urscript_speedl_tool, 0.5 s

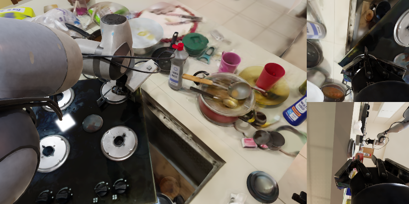R 450 667 88, -80 11 60, -18 -98 -6, 50. L -106 659 476, 0 100 0, -59 0 -81, 4. Camera 748, 0 84 55, 100 0 0

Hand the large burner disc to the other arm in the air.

speedl(in_tool([0.004, -0.070, -0.002, -0.12, -0.10, 0.10]), a=5) # right
rq_move(111) # right
speedl(in_tool([0.000, 0.000, 0.000, 0.00, 0.00, 0.00]), a=5) # left
rq_move(255) # left
